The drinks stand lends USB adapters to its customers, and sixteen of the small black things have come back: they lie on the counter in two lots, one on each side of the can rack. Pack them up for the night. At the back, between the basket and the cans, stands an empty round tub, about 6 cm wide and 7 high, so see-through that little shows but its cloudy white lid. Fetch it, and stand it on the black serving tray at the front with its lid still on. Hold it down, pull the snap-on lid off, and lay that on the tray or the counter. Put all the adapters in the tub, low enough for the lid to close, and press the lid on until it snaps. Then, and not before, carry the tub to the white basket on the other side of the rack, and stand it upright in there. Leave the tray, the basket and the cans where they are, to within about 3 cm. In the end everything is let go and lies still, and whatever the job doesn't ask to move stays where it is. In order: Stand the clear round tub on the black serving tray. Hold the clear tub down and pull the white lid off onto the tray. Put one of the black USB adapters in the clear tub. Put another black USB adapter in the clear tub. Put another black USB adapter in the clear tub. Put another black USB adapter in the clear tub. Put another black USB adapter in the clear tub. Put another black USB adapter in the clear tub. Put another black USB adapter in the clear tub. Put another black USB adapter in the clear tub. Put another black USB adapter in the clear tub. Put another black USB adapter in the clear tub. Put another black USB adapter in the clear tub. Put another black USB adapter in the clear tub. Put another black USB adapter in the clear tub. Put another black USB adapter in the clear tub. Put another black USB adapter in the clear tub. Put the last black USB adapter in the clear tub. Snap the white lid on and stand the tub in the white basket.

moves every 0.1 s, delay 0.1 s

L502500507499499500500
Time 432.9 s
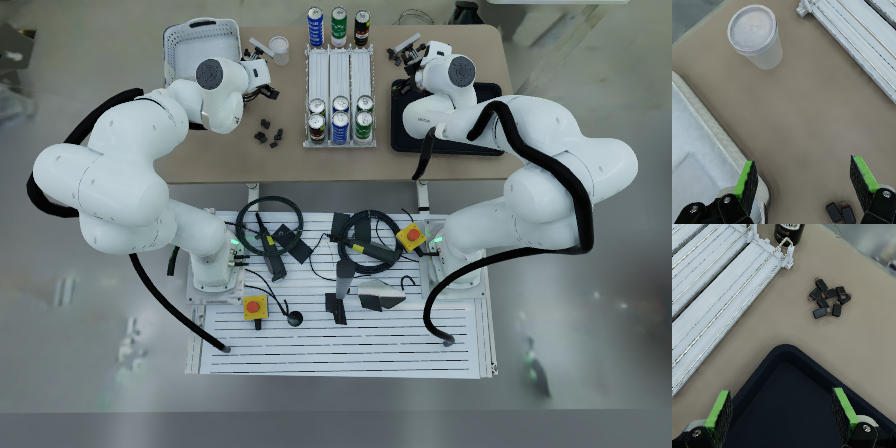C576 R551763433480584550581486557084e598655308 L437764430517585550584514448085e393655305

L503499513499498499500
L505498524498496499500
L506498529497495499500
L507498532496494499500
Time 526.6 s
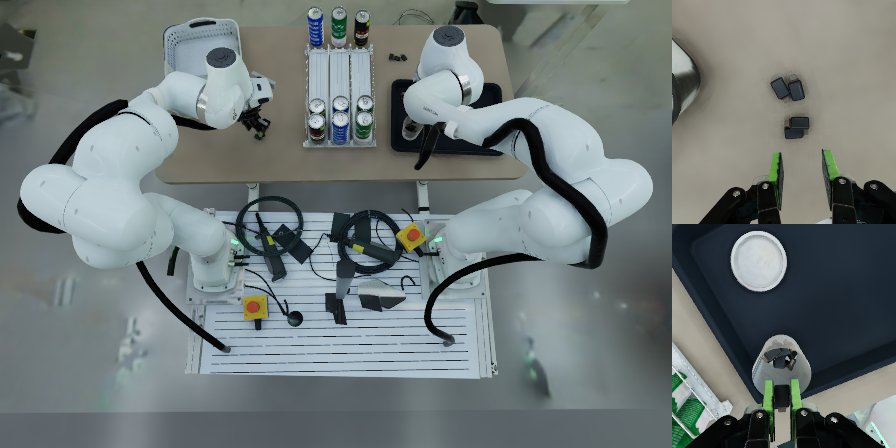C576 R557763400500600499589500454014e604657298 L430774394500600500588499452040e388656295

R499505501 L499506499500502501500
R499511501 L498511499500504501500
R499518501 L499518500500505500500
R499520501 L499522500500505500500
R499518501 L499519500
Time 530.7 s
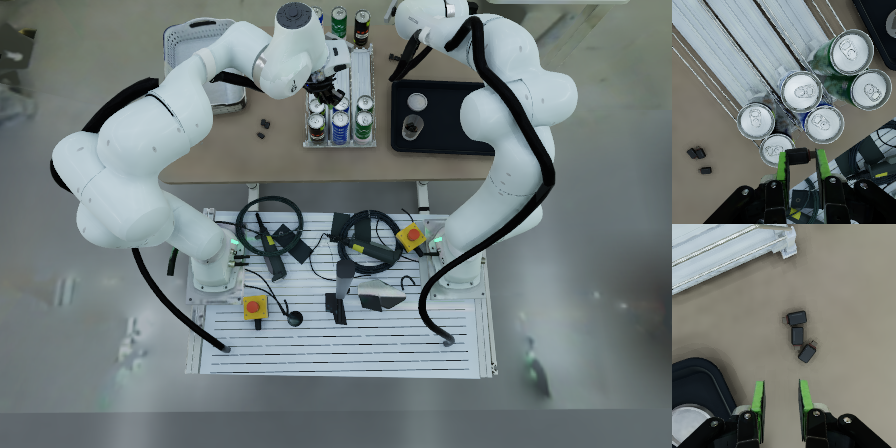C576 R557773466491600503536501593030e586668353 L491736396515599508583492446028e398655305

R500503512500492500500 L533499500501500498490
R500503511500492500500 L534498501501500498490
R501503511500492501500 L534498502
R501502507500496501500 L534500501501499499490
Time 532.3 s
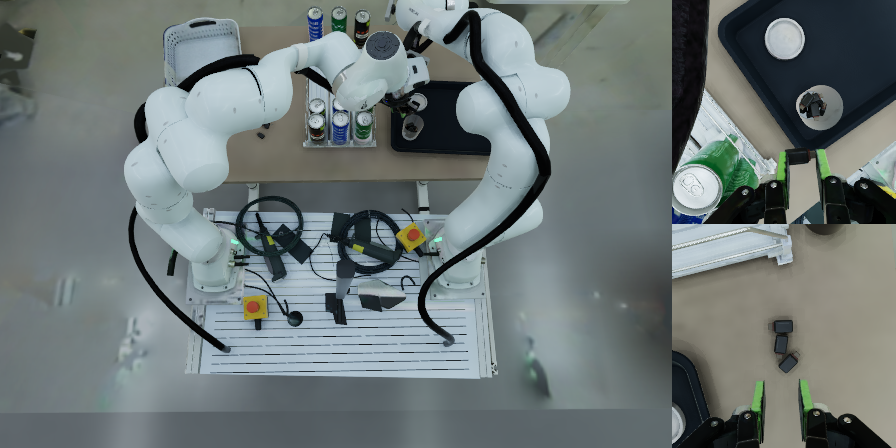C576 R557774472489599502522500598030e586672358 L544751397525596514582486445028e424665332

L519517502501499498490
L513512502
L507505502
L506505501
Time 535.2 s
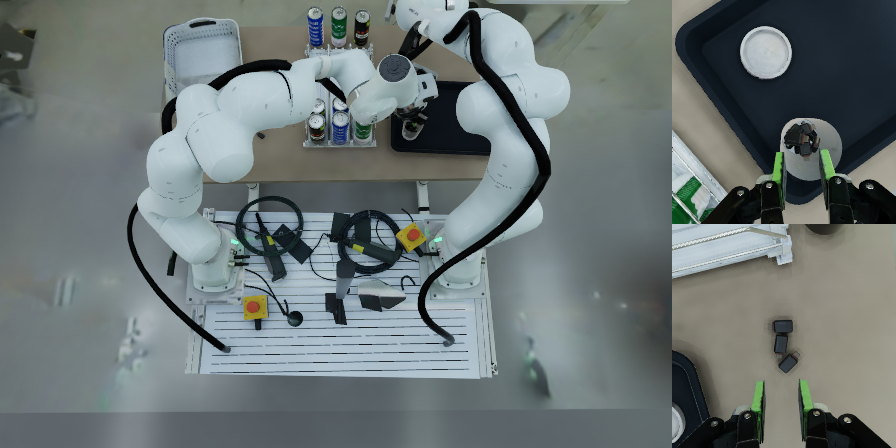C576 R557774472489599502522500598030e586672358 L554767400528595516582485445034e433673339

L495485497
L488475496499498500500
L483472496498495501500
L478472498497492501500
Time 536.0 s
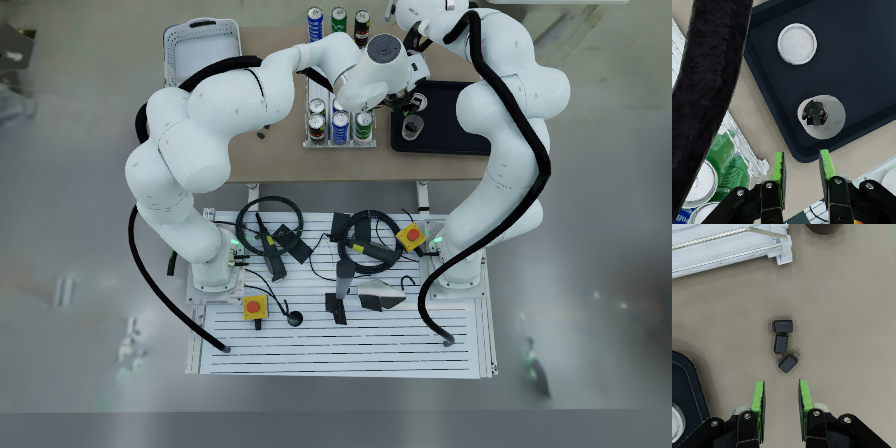C576 R557774472489599502522500598030e586672358 L542748399525595517590484460034e423664331

L474477499497489501493
R494504502 L474479499497490501495
R487508503 L472482499498490501500
R479515505500501500500 L469486498498490501500
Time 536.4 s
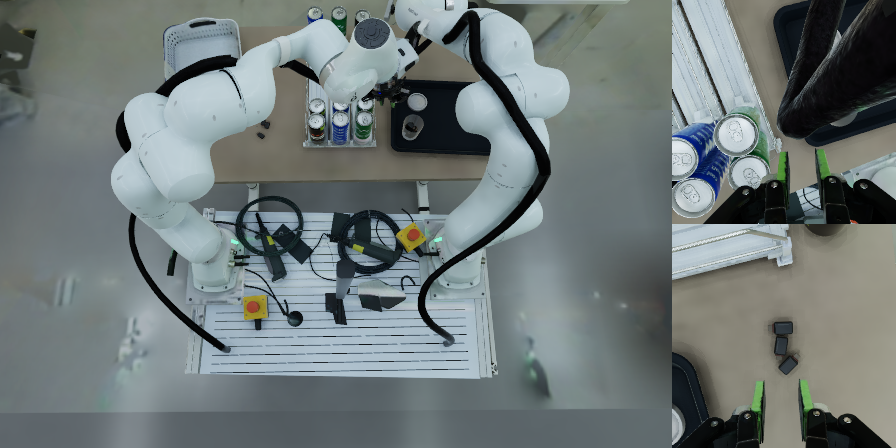C576 R556775472489599502522501598030e585672359 L531738398521596517596484476027e416660325

R477519507 L468487499498490500500
R486518505 L467490499497489500500
R496516503 L467492499497489501500
R502511501 L467495498497490501500
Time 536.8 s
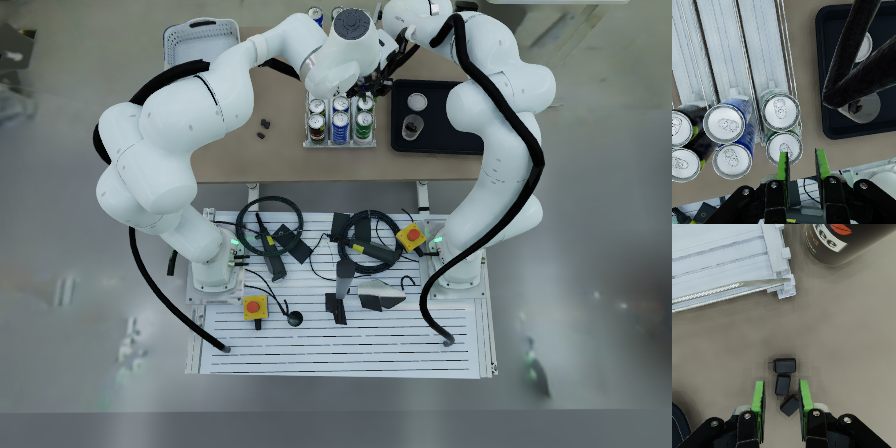C576 R549782474490599502523501597030e582676363 L518733398517597517598484493027e409657318

R500510500 L467496499497490500500
R499508500 L465499499498490500500
R499506500 L465500499498490501500
R500502500501501500470 L466501498497489501500
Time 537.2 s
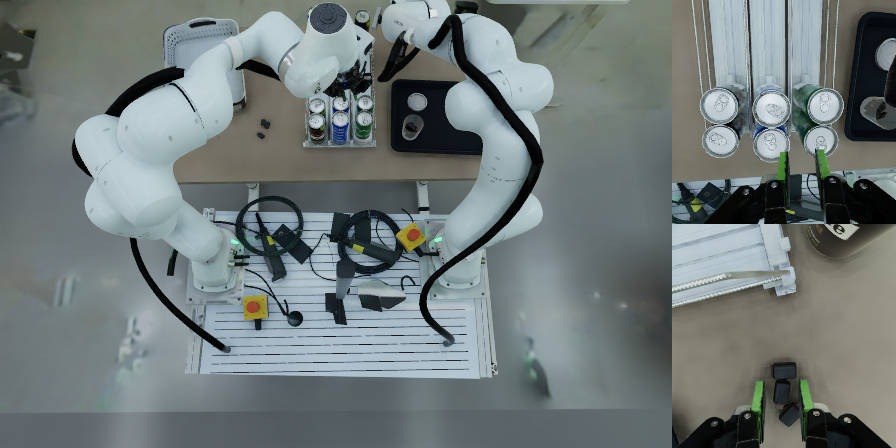C576 R549786474490599502523501597030e582677364 L503731397514598516599485509028e402655311

R499501500501501500470 L466501499497489500500
R500500499500500500473 L466503499498490500500
R500500499500500500482 L466504498498490501500
R501491499500500500487 L467507498497490501500
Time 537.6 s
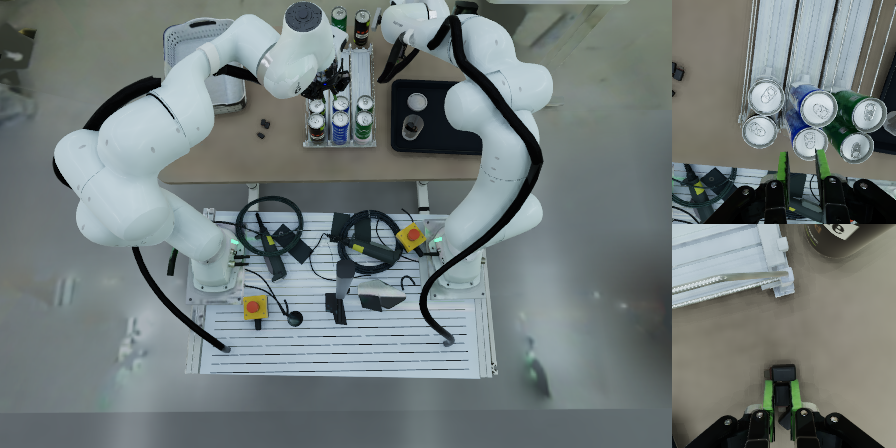C576 R549787474490599502524500597014e582677364 L489732397510599514596487525028e396655304

R500482499500500500487 L468508500497490500500
R501473491500501500487 L468513499498489500500
R502472484500503500490 L469514499498489500500
R503481473499506499490 L471517499498490501500
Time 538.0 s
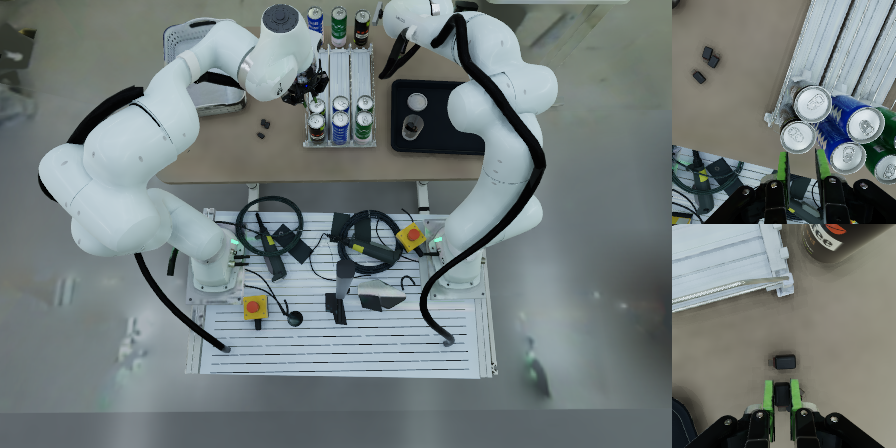C576 R549779472490599503525500597014e583674360 L475736396507599511591489541028e392655298

R503488467499507499490 L472519500498490500500
R503491465499508499490 L474522500498490500500
R503489465500508499490 L475523499498490500500
R503488465500508498490 L477525500498490501500
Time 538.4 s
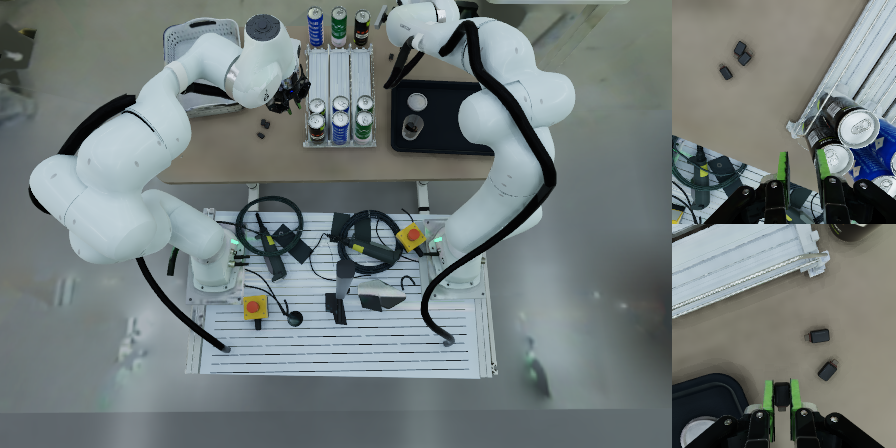C576 R550773460492600502535501593014e586667350 L463744395505600508583492555028e390656295

R502490466500508498490 L479525500498489501500
R503491466500508499490 L479526500498489500500
R504490467500508499490 L479526501498490500500
R504489466500507499490 L479527500498490500500
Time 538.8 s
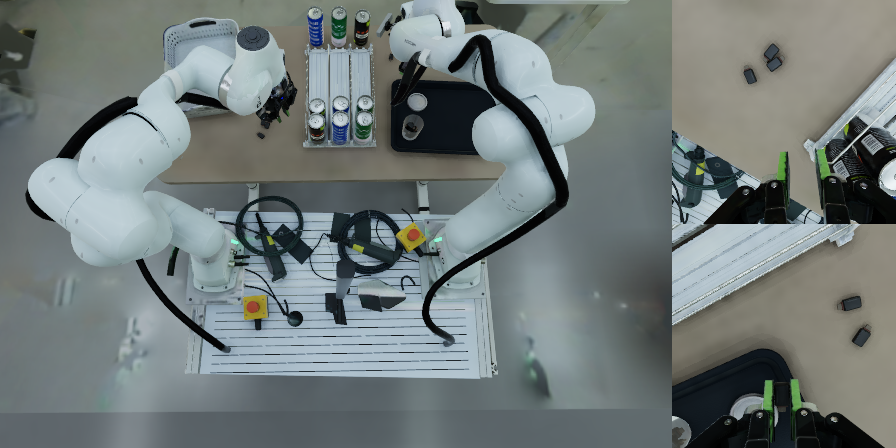C576 R552769446494600502547501588014e589661337 L453754395502600505573495568028e390656294

R503490465500507499490 L479527500498489501500
R503491465499508499490 L484523501499491500500
R503491465499508498490 L487518501499494500500
R502492465499508498490 L490514500499495500500
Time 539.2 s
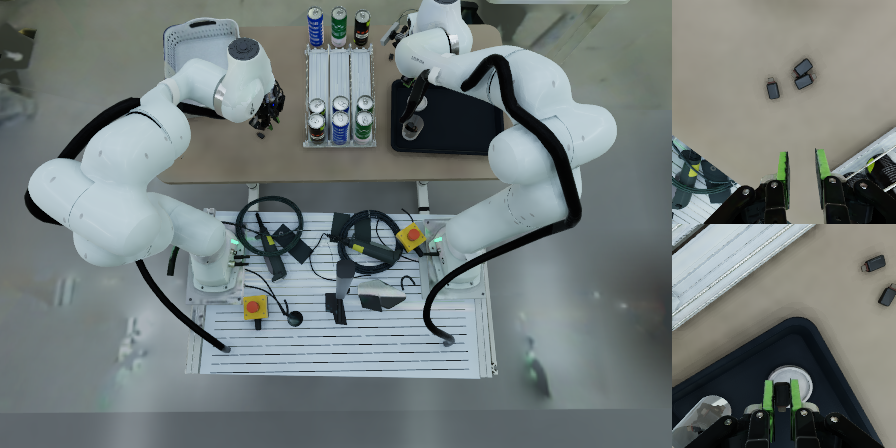C576 R554764432496600502557501582014e594657325 L445765395501600503563497578028e391656295

R502493465500508499490 L489514500499494500500
R504495464500508499490 L492512501499495500500
R504496464500508499490 L494510501499497500500
R503499467499507499490 L496507501500498500500
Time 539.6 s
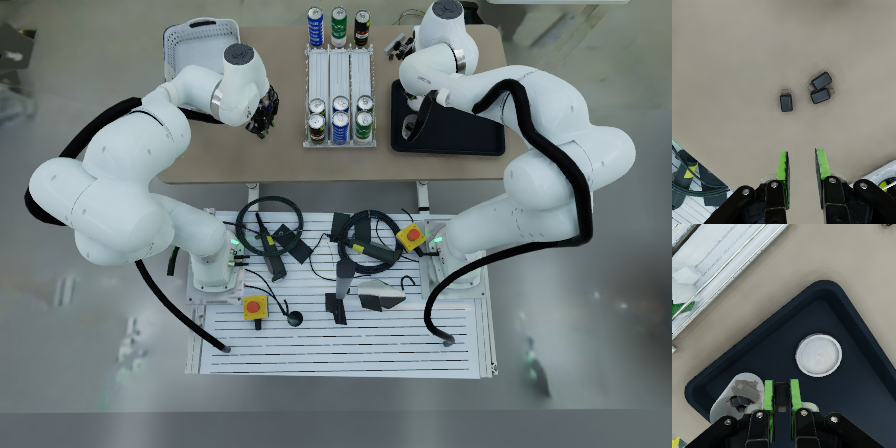C576 R555761418498600501566501575014e599655313 L441770394500600501557499582028e392656296

R502501473499505499490 L496507501500498500500
R502502479500505499490 L496506500500498500500
R501501488 L498503501
R502501489500502499490 L498503501
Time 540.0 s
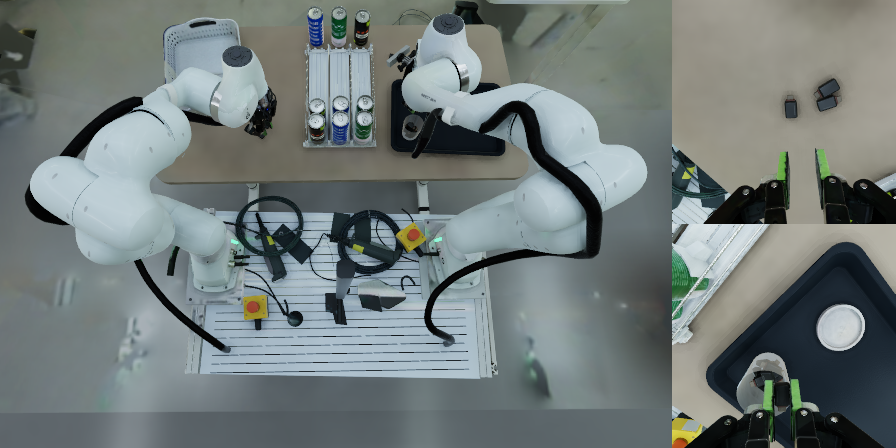C576 R556762408499600500572501569014e602656304 L439772394500600500555500584028e392656296

R502502490 L498504501500499500500
R502502488500502499490 L498504501
R502500490 L499503501500499500500
R502500492500502500490 L499502501
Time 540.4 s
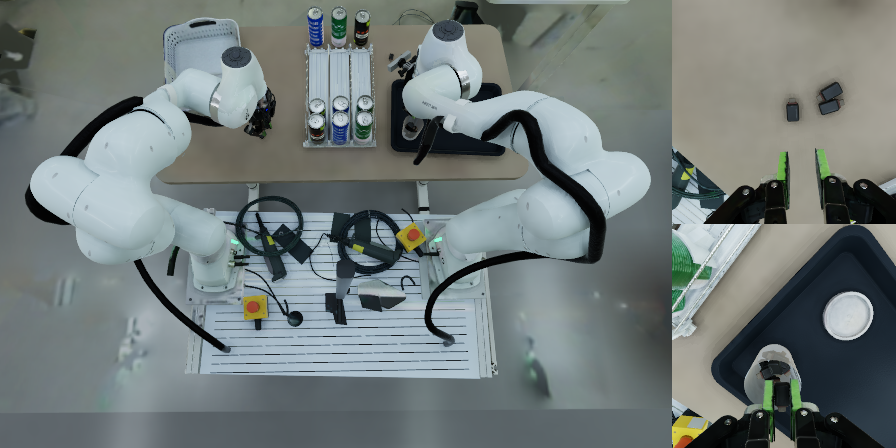C576 R557762404500600500574500567014e604656301 L438773394500600500554500584028e392656297

R501502493 L498503501
R500502492500502500490 L498503501500499500500
R500501491 L499503501
R500500494 L500502501
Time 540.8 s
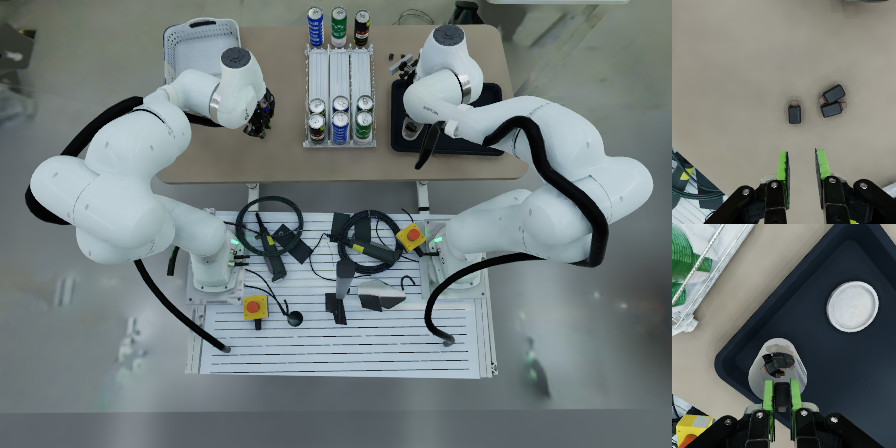C576 R557763401500600500576500565014e604656299 L438773394500600500553500585028e392655297

R501500498
hold
hold
hold
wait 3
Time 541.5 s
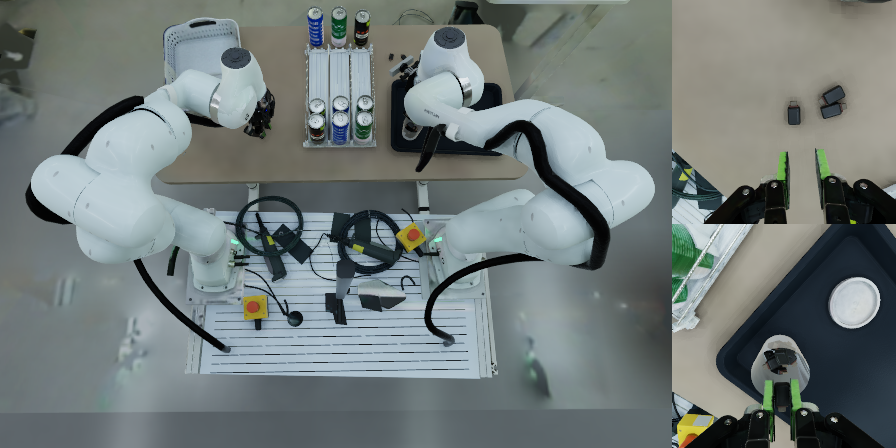C576 R558762400500600500576500565014e605657298 L438774394500600500553500585028e392655298

R502506504 L495504502
R505511509 L490508505
R505515510 L485516507500501500500
R503514507 L485521508
R500507503500500499514 L491520505
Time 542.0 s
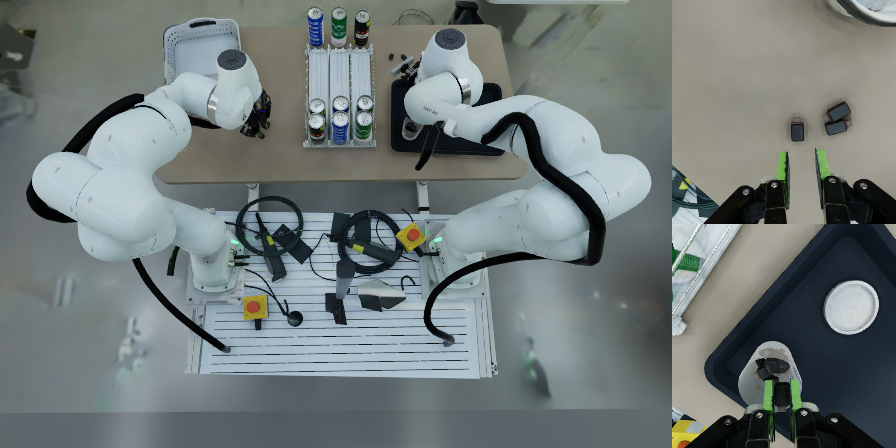C576 R559767403500600500576500565014e603656300 L433778396500600500553500585028e393655300

R500502501500500499506 L497515502
R500500501500501500506 L501510500
L500509500
R500492500 L500508500
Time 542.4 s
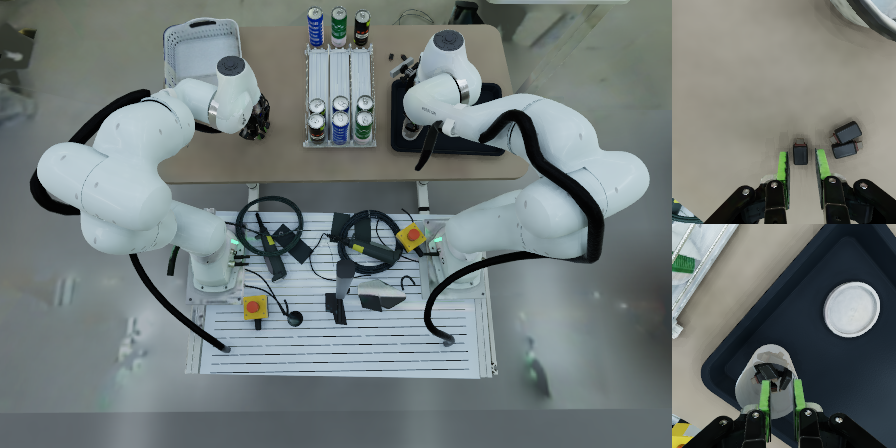C576 R559768403500600500576500565019e603656301 L432784397500600500553500585028e394655304

R500483500 L500505500
R499481511500504500500 L500502500500501500473
R498487522500508500500 L500500500500501500473
R498500532499511500500 L500500500500501500476
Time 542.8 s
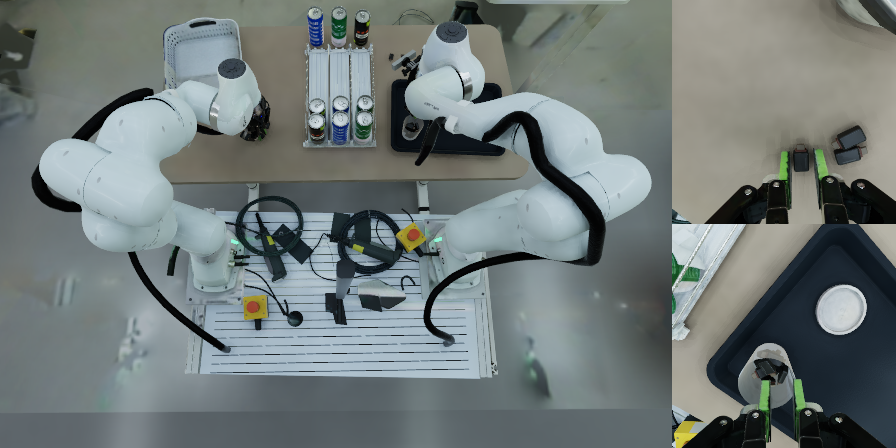C576 R559762406499600501579500562019e603656302 L432786397500600500554500584020e395655306

R497505535499512499500 L500500500500500500486
R496505535500512500500 L500492500500500500487
R496504534500512500500 L500484500500500500487
R498505534500513500508 L504472499500501500487
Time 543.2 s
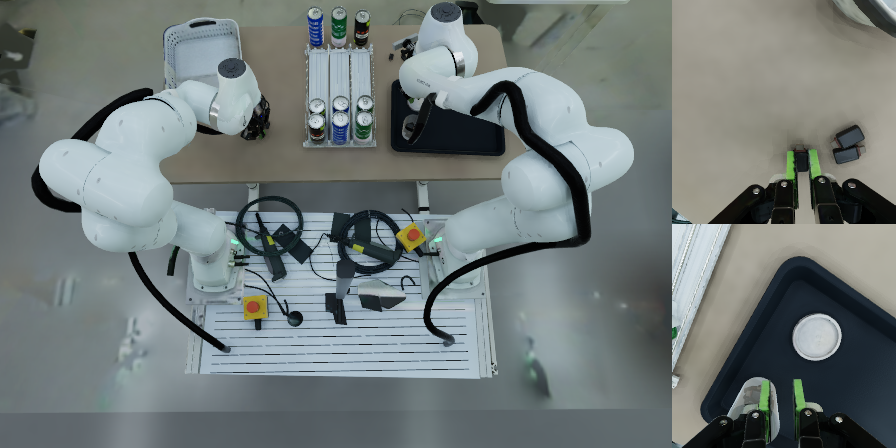C576 R557764420500600500588500547019e597656315 L432785397500600500554500584014e395655305

R497505535500513500508 L507467499500502500490
R496505535500513500505 L514469498501505499490
R496505535499513499500 L519472498501507499490
R497505534499512499500 L522474497501507499490
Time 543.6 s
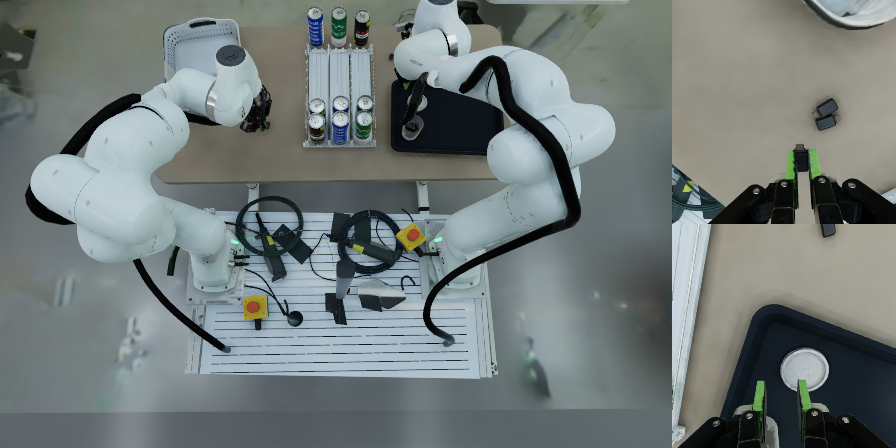C576 R555766434500600501596500529028e593658328 L436773397501600502558498581014e392655298

R498505534499512499500 L521473498501506499490
R498504534500513500500 L521473499501507498490
R498504534500513500500 L520474498501507498490
R497505535500513500500 L521474498501507499490
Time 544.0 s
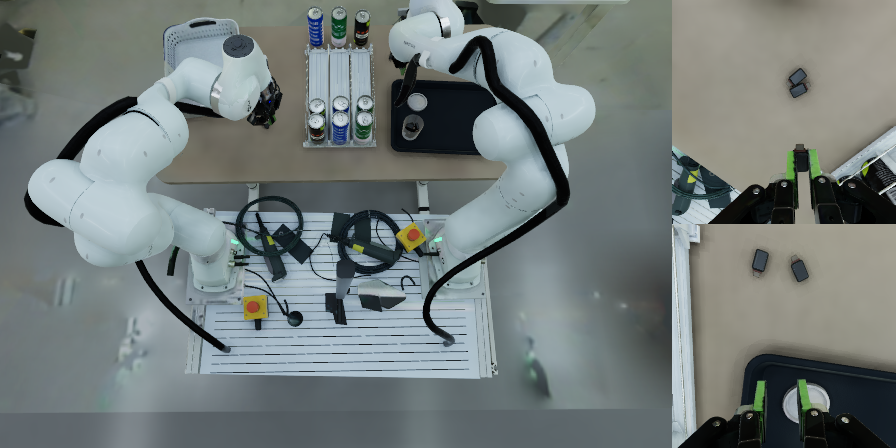C576 R554769448500600500599500511027e589662341 L445762398503600505566495575014e391656295

R497505534499513500500 L521473498501507499490
R497503529499510500500 L522473498501507499490
R498502523499508500500 L521474498501507499490
R498501518500507500500 L523476497501507499490
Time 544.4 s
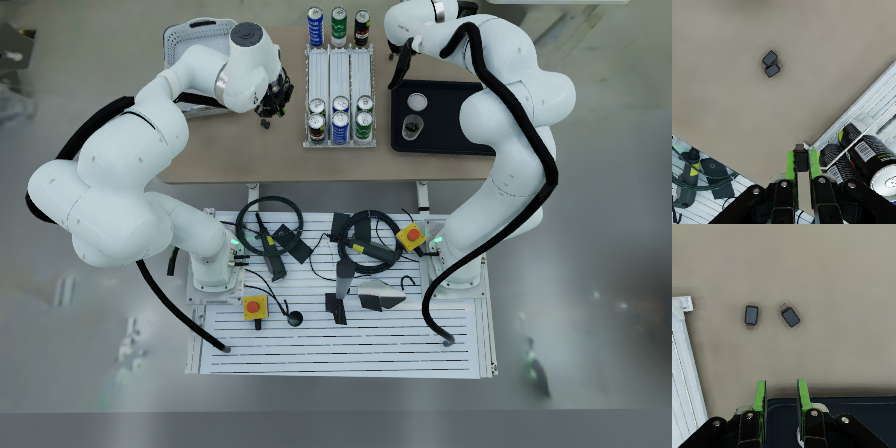C576 R552771461500600500600500494027e585668352 L454751398505600507573492568014e391656294

R499502517500507500500 L525477498501507499490
R498502514500506500500 L527480498501507499490
R499501512499504499500 L528482499501506499490
R499501510499504499500 L530485499501506498490
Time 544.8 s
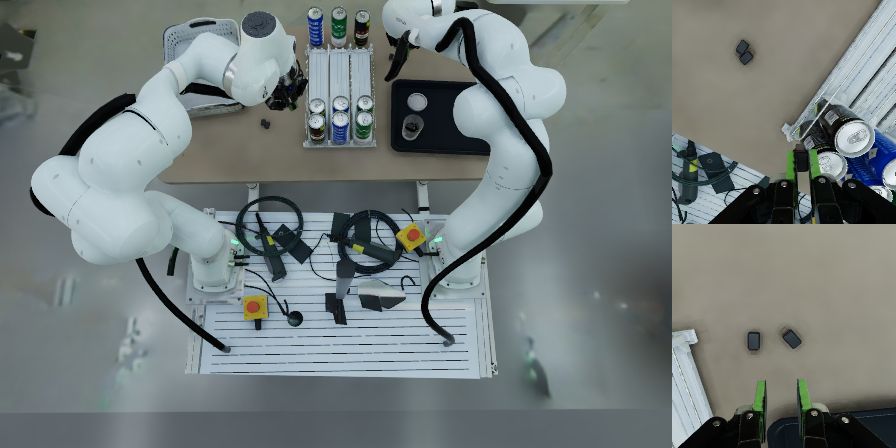C576 R551772467500600500599500485027e584672357 L465742397507599509580489559014e392656295

R499501511500504500500 L530486499501507499490
R499502511500504500500 L532489498501507499490
R499501511500504500500 L532490499501507499490
R499500506 L532493499502507499490
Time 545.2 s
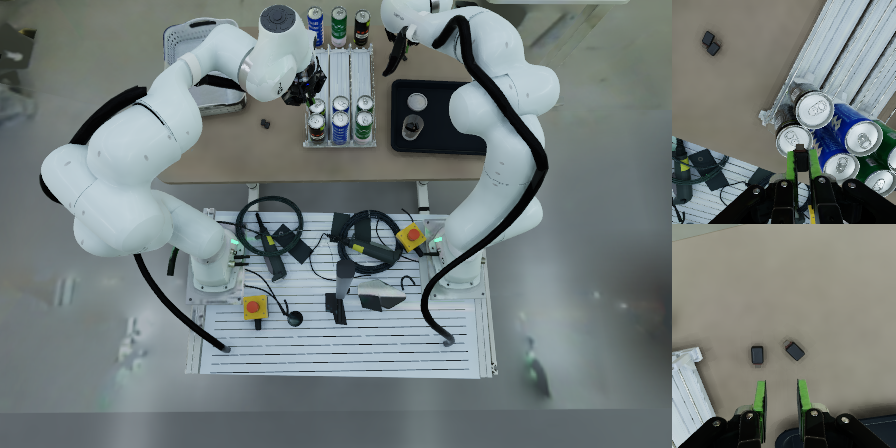C576 R551772472500600500598500480027e583674360 L478737397510599511585486551014e395655300

L533496500502507499490
L534499499502507499490
L533499500502507499490
L532499501502507499490
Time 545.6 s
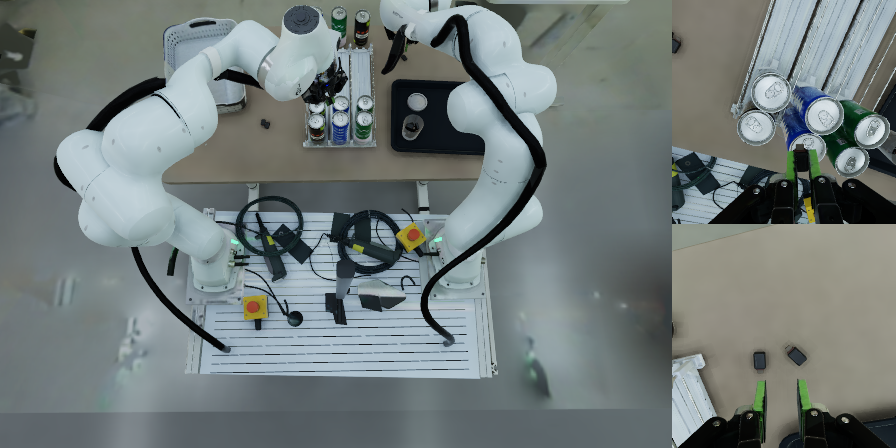C576 R551773473500600500598500479027e582675362 L492735397513598512589483541014e399655306

L533499500502507499490
L534499500501507499490
L534499500501507499490
L533500500502507499490
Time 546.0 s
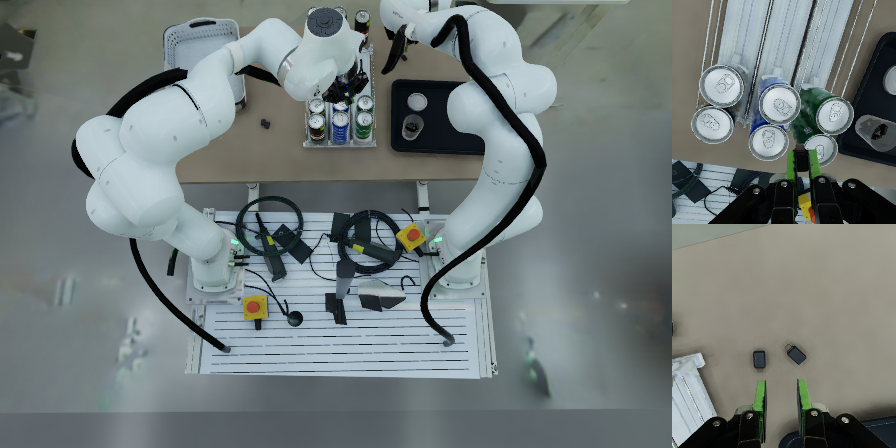C576 R551772473500600500598500479027e582675361 L506735398516598513593481532014e404656312

L533501500502507499490
L533504499502507499490
L533505500502507499490
L533508500502506499490
